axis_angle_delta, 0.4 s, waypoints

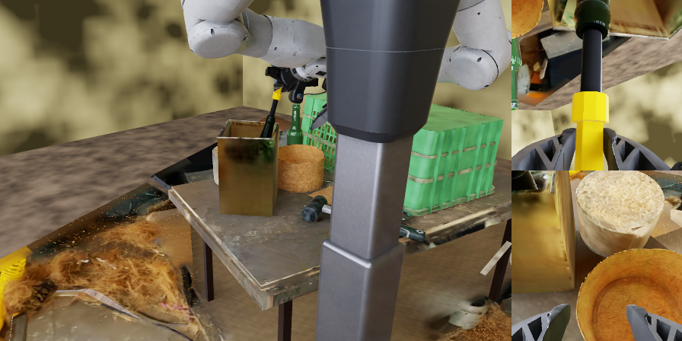R 375 -356 224, 57 38 -73, 56 -83 1, 42. L 426 -241 347, 83 -32 -46, 46 85 24, 17. Camera -364 629 539, 67 -66 -35, -70 -71 0

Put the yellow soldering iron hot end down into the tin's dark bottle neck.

right position: 0.0 0.0 0.0; rotation: 0.76 0.58 0.28 0.1; gripper: 4.3
left position: 0.0 0.1 -0.6; rotation: 0.63 0.65 -0.43 0.1; gripper: 0.0
